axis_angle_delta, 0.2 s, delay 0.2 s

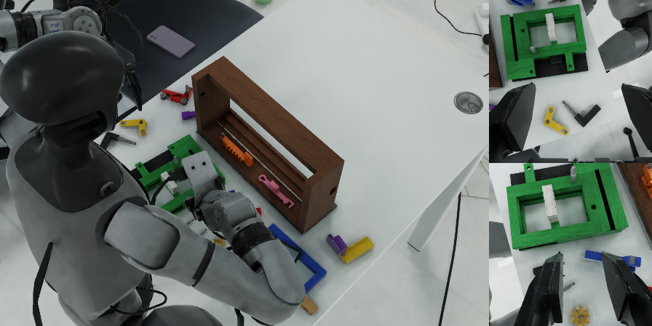R 183 -28 79, 23 61 -76, 93 -36 0, 34. L 175 183 148, -18 -55 -82, -95 33 -1, 79. Camera -168 -475 1054, 40 38 -84, 69 -72 0

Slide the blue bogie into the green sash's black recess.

right position: 1.0 -3.8 -0.2; rotation: 0.79 -0.45 -0.42 11.7; gripper: 3.5
left position: 0.0 0.0 0.0; rotation: 0.44 -0.72 0.54 0.1; gripper: 7.9
